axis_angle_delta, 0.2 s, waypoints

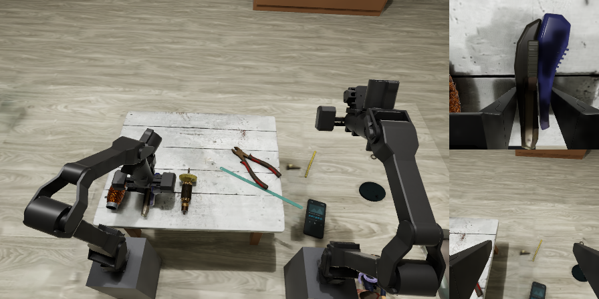R 353 -313 579, 78 -1 -62, 0 -100 2, 86. L 212 253 319, -1 0 -100, 0 -100 0, 31. Camera -174 7 1140, 57 1 -82, 5 -100 2

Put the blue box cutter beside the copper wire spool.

right position: 0.0 0.0 0.0; rotation: -0.26 -0.96 0.08 0.1
left position: -0.1 0.0 -0.4; rotation: -0.06 0.16 0.98 0.3; gripper: 0.0
